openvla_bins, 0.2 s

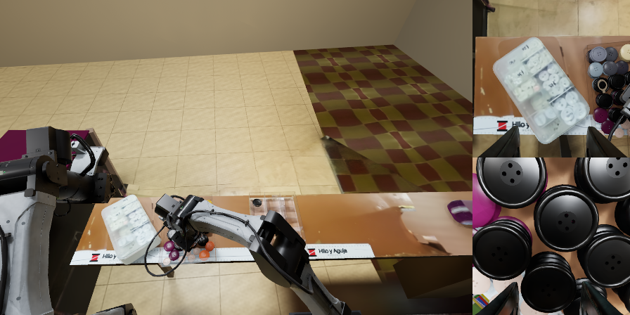R -154 277 780, -14 57 81, 56 -63 54, 42. L -343 86 594, -4 23 97, 100 0 4, 43. Camera 815, 1 -65 -76

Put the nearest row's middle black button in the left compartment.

128 128 128 128 128 128 110 128 128 128 128 128 128 110
